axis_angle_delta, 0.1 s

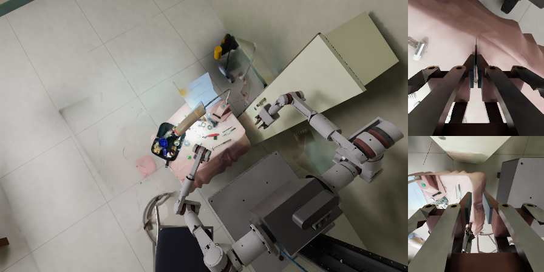R 409 -194 283, 1 9 -100, -100 0 -1, 19. L 457 151 17, -12 -7 -99, -46 89 -1, 4. Camera 305 258 1436, 19 -14 -97, -57 -82 0

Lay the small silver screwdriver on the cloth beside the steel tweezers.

right position: 0.0 0.0 0.0; gripper: 2.0
left position: -0.1 -0.1 0.8; rotation: 0.23 0.20 0.95 0.5; gripper: 0.0
